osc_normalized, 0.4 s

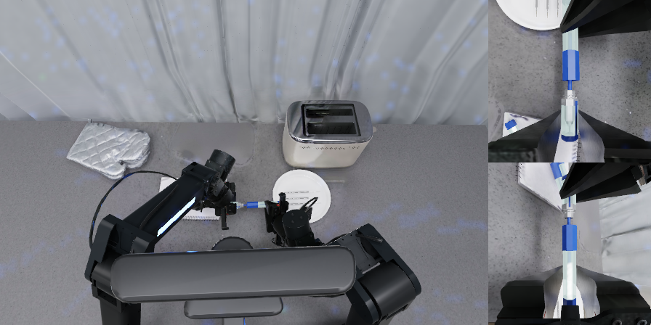R 360 -91 95, 77 36 -53, 58 -7 81, 17. L 365 8 105, 5 -28 -96, -100 1 -6, 18. Camera 70 -19 929, 47 -1 -89, -6 -100 -2

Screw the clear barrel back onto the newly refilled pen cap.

[0.001, 0.041, 0.001, 0.000, 0.000, 0.000, 1.00, 0.000, 0.000, 0.000, 0.000, 0.000, 0.000, 1.00]
